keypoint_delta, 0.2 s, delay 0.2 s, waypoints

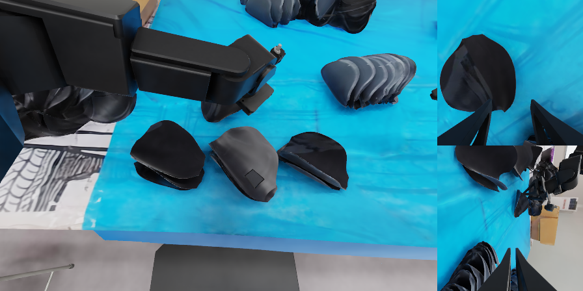R 423 270 271, -88 45 17, -43 -89 13, 6. L 58 363 340, 3 93 37, 70 24 -67, 46. Base. Camera 451, 0 86 50, 100 0 0

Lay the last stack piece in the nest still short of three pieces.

R500500501502504499498496500 L500514502503501497497499503 B500500500
